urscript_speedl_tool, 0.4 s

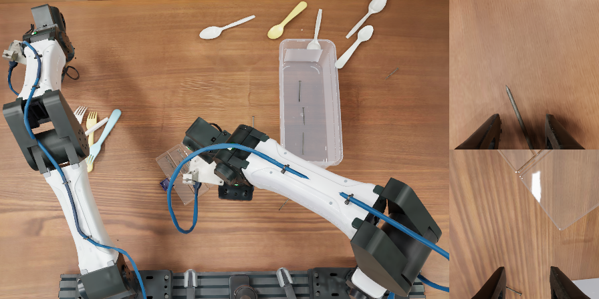R 20 798 183, 1 100 6, 7 -6 100, 32. L -472 887 478, -57 82 9, 17 1 99, 32. Camera 901, -1 95 30, 100 1 0

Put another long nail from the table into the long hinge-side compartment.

speedl(in_tool([-0.161, -0.086, 0.068, 0.12, -0.02, -1.24]), a=5) # right
rq_move(170) # right
speedl(in_tool([0.001, 0.000, 0.000, 0.00, 0.00, 0.00]), a=5) # left
rq_move(168) # left
